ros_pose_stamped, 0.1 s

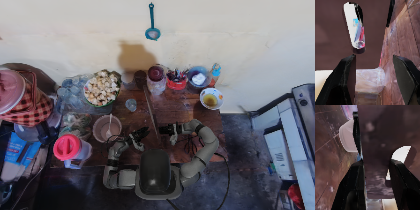R 247 -6 155, -2 100 -7, 25 8 97, 26. L 254 53 151, 50 -86 -7, -25 -7 -96, 43. Camera 8 -3 1114, 38 -1 -92, -4 -100 -1
right_pose: {position: {x: 0.2465, y: -0.0063, z: 0.1548}, orientation: {x: -0.086, y: -0.728, z: -0.674, w: 0.092}}
right_gripper: {position: 0.0258}
left_pose: {position: {x: 0.2539, y: 0.0530, z: 0.1511}, orientation: {x: -0.278, y: 0.676, z: -0.677, w: 0.090}}
left_gripper: {position: 0.0428}

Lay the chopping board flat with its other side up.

right_pose: {position: {x: 0.2462, y: -0.0065, z: 0.1536}, orientation: {x: -0.089, y: -0.728, z: -0.674, w: 0.093}}
right_gripper: {position: 0.0000}
left_pose: {position: {x: 0.2569, y: 0.0469, z: 0.1492}, orientation: {x: -0.282, y: 0.676, z: -0.676, w: 0.088}}
left_gripper: {position: 0.0438}
